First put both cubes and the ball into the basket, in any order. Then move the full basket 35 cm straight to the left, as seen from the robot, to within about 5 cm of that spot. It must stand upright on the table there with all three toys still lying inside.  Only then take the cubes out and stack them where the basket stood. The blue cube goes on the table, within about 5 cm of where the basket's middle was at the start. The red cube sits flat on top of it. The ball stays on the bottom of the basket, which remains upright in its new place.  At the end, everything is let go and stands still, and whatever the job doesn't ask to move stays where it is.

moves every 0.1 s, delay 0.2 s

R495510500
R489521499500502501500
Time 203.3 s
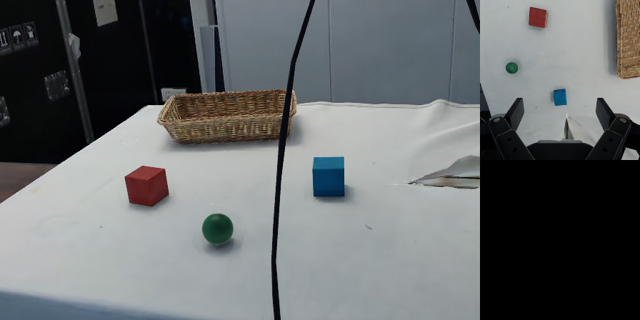C522 R483515459507600496531501595088e589429422

R480538498501503501500
R476547497501504502500
R473551497501504502500
R472552498501505502500
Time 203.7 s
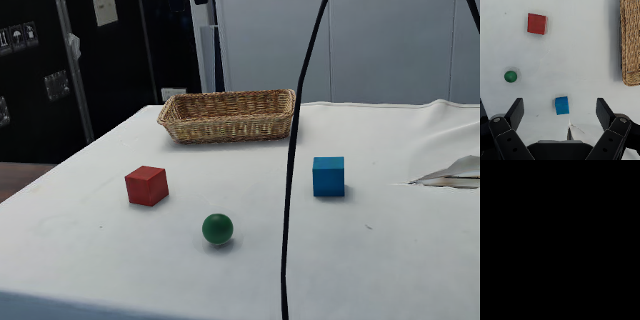C522 R476529458506600497534501594088e582432423

R471553498501505502500
R470553497501504502500
R470553497501504502500
R470552498501505503500
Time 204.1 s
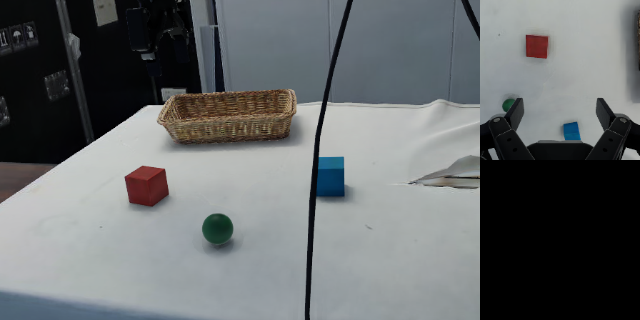C522 R467549458504600498540500592088e569439424

R473546498501504502500
R477541498501504502500
R482526498500503501500
R487518499
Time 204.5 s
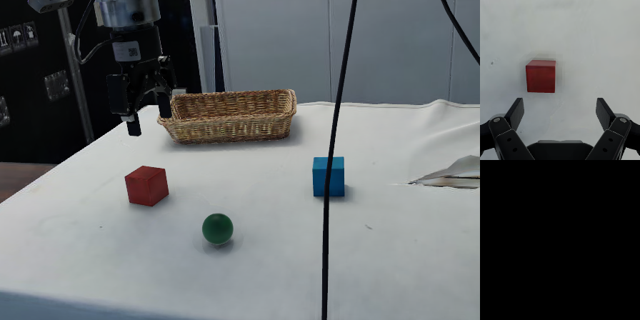C522 R455573457501600500546499589088e555451425

R494506500
R498500500
hold
hold
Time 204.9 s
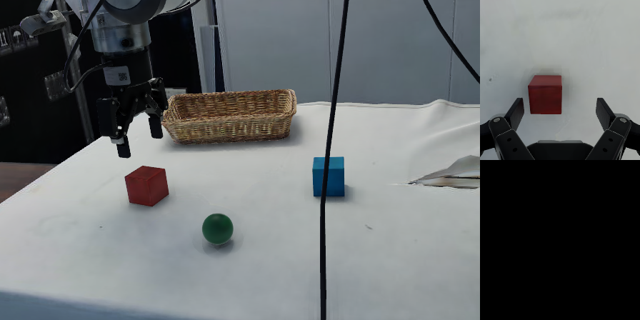C522 R451578457501600500547500588088e551456425

hold
hold
R501504492
R501508485
R501516486
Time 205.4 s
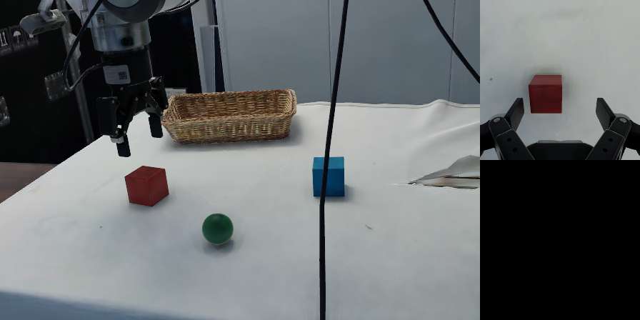C522 R452578456501600499547500588088e551456425

R499521492
R499525500
R498525501
R498519500501500501460
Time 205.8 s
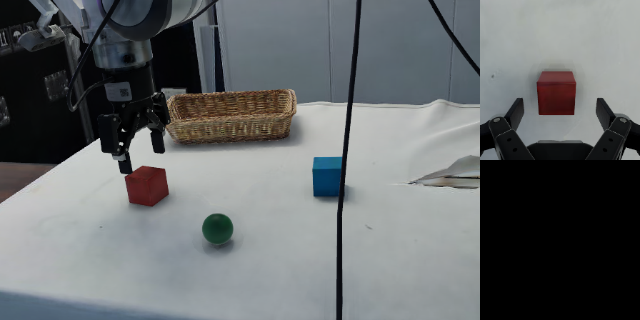C522 R452586452501600500547500588088e549458423

R498515500500500501460
R498507500500500501460
R498503501500500501460
R498500501500500500460
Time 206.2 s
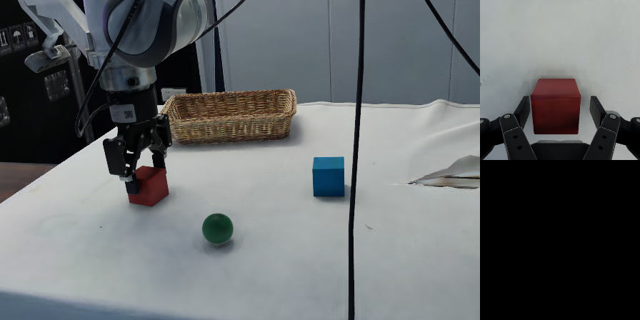C522 R452592451501600500547500588066e547461424

R499500500500500500460
R499500500500500500460
R499501501500500500460
R499492500500500500460
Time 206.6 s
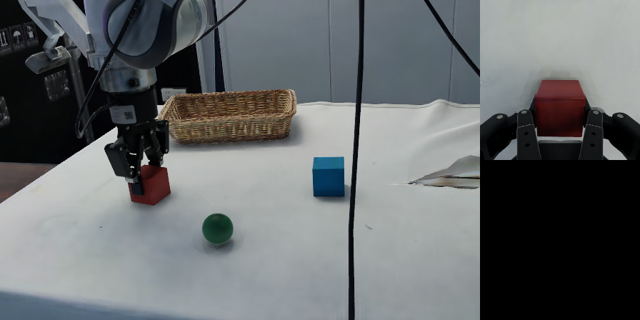C522 R452592452501600500547500588051e547461424

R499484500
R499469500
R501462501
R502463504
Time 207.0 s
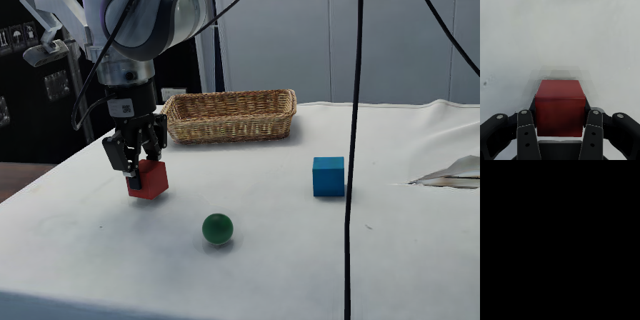C522 R452588451500600499547501588051e548459424

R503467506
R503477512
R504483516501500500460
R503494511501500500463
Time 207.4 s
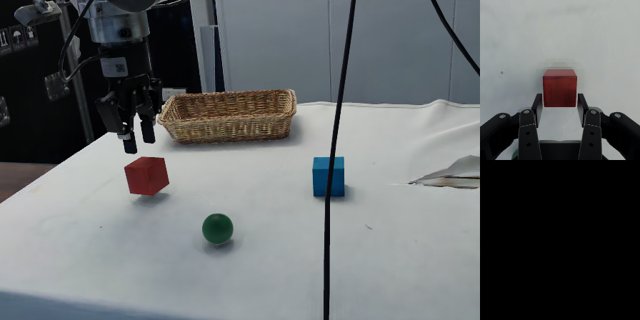C522 R452573453500600499547500588042e553453423

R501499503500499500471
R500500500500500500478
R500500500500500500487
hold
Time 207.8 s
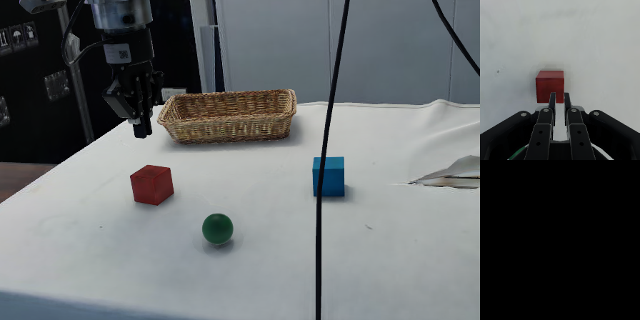C522 R453570456500600500547500588008e555451424

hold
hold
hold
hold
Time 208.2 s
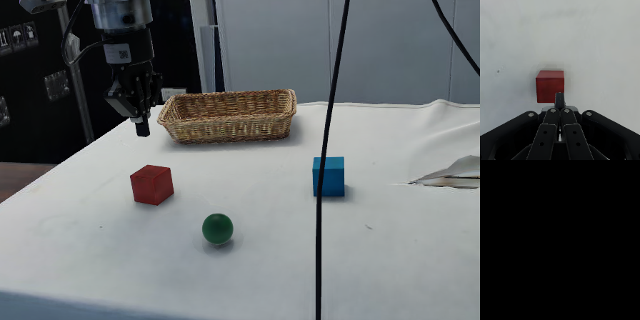C522 R453570456500600499547500588000e555451424

R501509495500500500540
R502518489500500500540
R501522488501499500540
R500518491501499501540
R500507497500500501540
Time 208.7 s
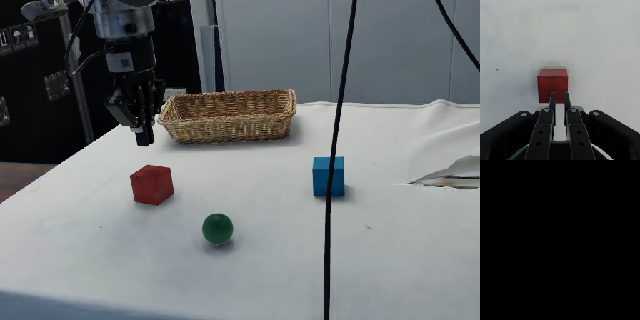C522 R454574454501600499547500588016e554452424

R500501500500500500540
R499499500500500500540
R499499500500500500540
R500500500500500500532
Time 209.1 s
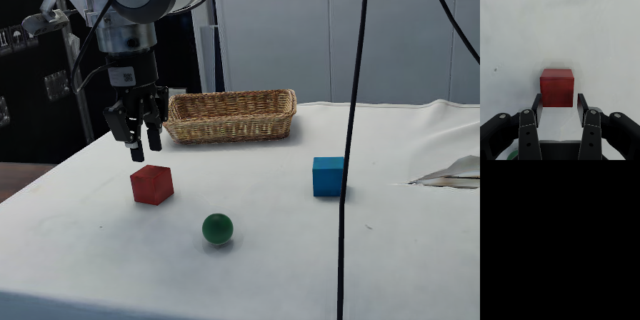C522 R454577452500600500546500589055e553453423

R500500500500500500524
R500500500500500500515
R500500500500500500506
hold
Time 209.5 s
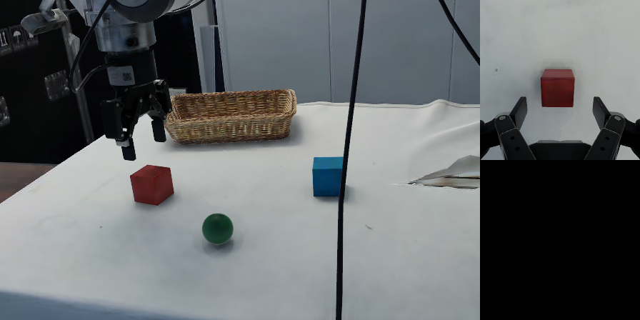C522 R454577452500600500546500589088e553453423

hold
R500511500
R500522500
R499531500
R498530500
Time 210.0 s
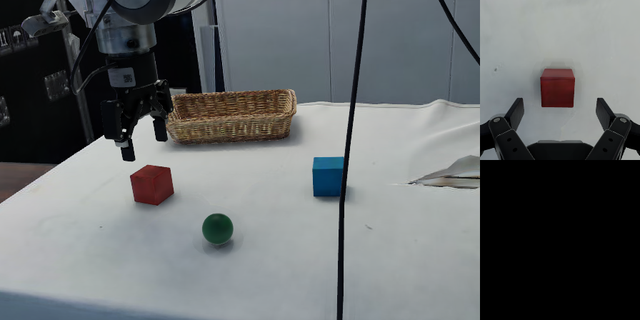C522 R454581452501600500546500589088e552454423

R498522500500500500460
R498517500500500500460
R498510500500500501460
R498503500500500501460
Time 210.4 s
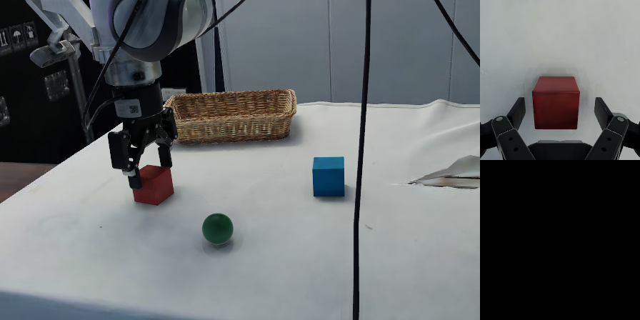C522 R455592452501600500547499588075e548459424

R499499500500500500460
R499499500500500500460
R499500500500500500460
R499500500500500500460
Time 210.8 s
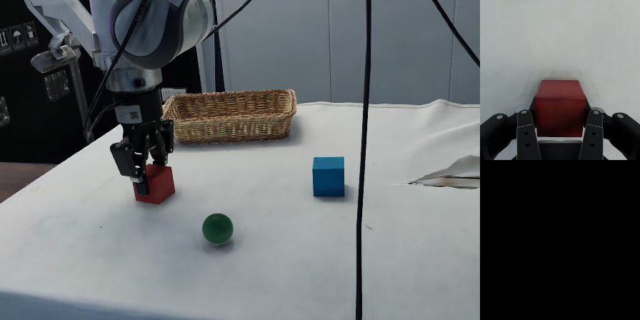C522 R454592452500600500547500588051e548460424

R499492500500500500460
R499483500
R500469500
R501463501
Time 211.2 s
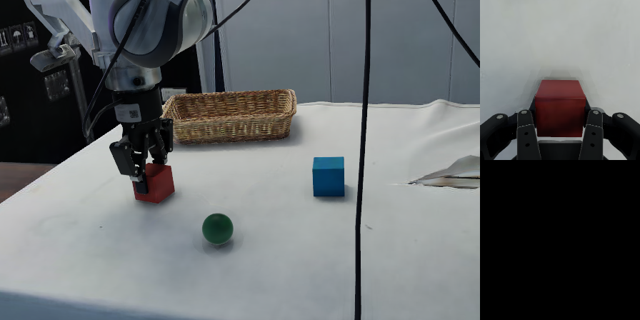C522 R454590452500600500547500588051e549458424

R502463503
R503467506
R504477512
R504483516
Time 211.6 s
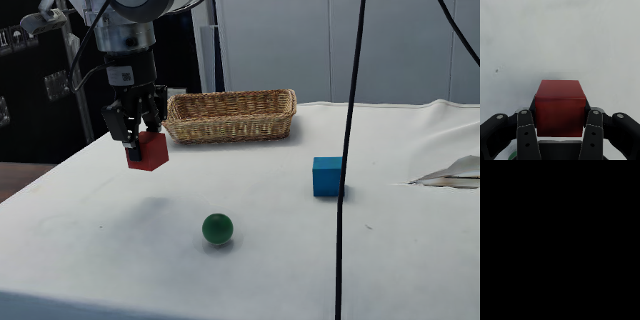C522 R454574453500600500547500588051e554452423

R502493511
R500498503
R499501497
hold
